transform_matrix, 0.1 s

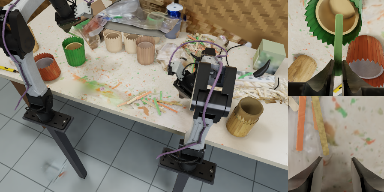R 283 -211 78, 11 59 -80, 99 -4 10, 34. L 342 356 230, 30 -6 -95, -84 -50 -23, 9. Camera -362 -270 852, 58 21 -79, 34 -94 0
right matrix: -0.028 0.994 0.108 0.283 0.805 -0.042 0.592 -0.211 0.593 0.103 -0.799 0.078; gripper: 0.034
left matrix: 0.458 -0.837 0.298 0.342 -0.867 -0.495 -0.059 0.356 0.197 -0.231 -0.953 0.230; gripper: 0.009

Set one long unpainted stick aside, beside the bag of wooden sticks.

right matrix: -0.123 0.992 0.036 0.279 0.767 0.072 0.638 -0.194 0.630 0.106 -0.769 0.064
left matrix: 0.429 -0.837 0.339 0.353 -0.892 -0.453 0.010 0.379 0.145 -0.306 -0.941 0.234; gripper: 0.000
